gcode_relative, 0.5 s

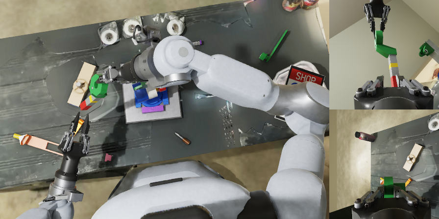R 404 122 379, 11 65 -76, 0 -76 -65, 20. L 339 205 262, 88 -43 18, -21 -71 -67, 28. Camera 118 1 1500, 16 -3 -99, -18 -98 0

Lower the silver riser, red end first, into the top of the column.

T1 G91 G1 X26.6 Y-4.9 Z32.8 A-5.7 B-7.2 C18.9 S0.0
T2 G91 G1 X0.0 Y0.0 Z0.0 A0.0 B0.0 C0.0 S27.4
